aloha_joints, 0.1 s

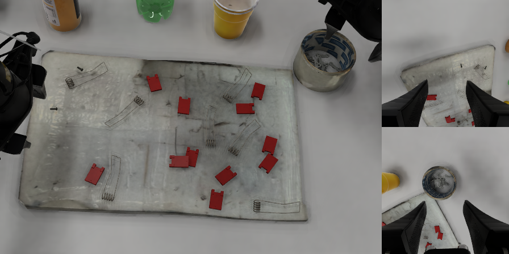R joints 6 111 -86 -1 59 36, 423 -258 129, 22 2 -97, -46 -88 -13, 59. L joints -25 94 -56 1 41 -101, 308 170 98, 22 -10 -97, 94 -23 24, 58. Camera -3 4 710, 44 -6 -89, 0 -100 7
[-0.428, 1.634, -0.974, 0.024, 0.723, -1.757, 0.59, 0.113, 1.931, -1.494, -0.017, 1.024, 0.630, 0.60]

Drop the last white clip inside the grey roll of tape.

done
